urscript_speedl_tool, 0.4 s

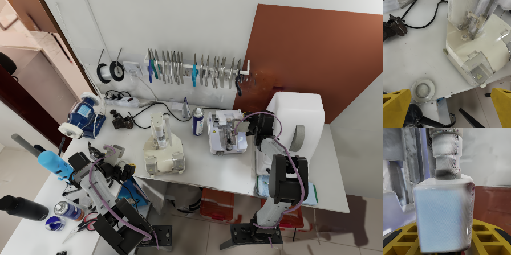R 270 847 601, -25 48 84, -4 -87 49, 28. L -291 830 358, 34 67 66, 90 -4 -43, 94. Camera 1000, 0 84 54, 100 0 0

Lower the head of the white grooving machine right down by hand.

speedl(in_tool([0.001, 0.002, 0.000, 0.00, 0.00, 0.00]), a=5) # right
rq_move(178) # right
speedl(in_tool([0.000, 0.000, 0.000, 0.00, 0.00, 0.00]), a=5) # left
rq_move(0) # left
